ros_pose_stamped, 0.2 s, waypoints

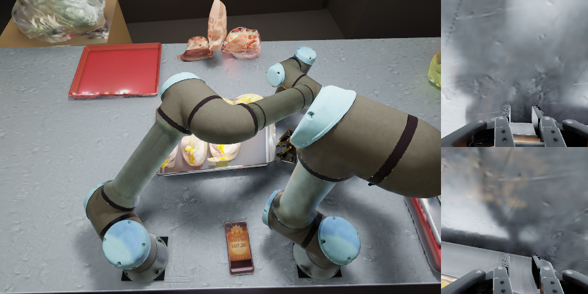R 387 -197 37, 18 61 -78, -98 6 -18, 31. L 611 -221 33, 1 20 -98, -100 5 0, 30. Camera -167 25 927, 55 0 -84, -2 -100 -1
right_pose: {position: {x: 0.3874, y: -0.1970, z: 0.0367}, orientation: {x: -0.667, y: 0.666, z: 0.162, w: 0.293}}
right_gripper: {position: 0.0308}
left_pose: {position: {x: 0.6110, y: -0.2205, z: 0.0328}, orientation: {x: -0.685, y: 0.722, z: 0.070, w: 0.073}}
left_gripper: {position: 0.0299}

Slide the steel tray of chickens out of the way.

right_pose: {position: {x: 0.3863, y: -0.1710, z: 0.0369}, orientation: {x: -0.668, y: 0.665, z: 0.165, w: 0.291}}
right_gripper: {position: 0.0303}
left_pose: {position: {x: 0.6118, y: -0.1927, z: 0.0361}, orientation: {x: -0.686, y: 0.719, z: 0.077, w: 0.075}}
left_gripper: {position: 0.0303}
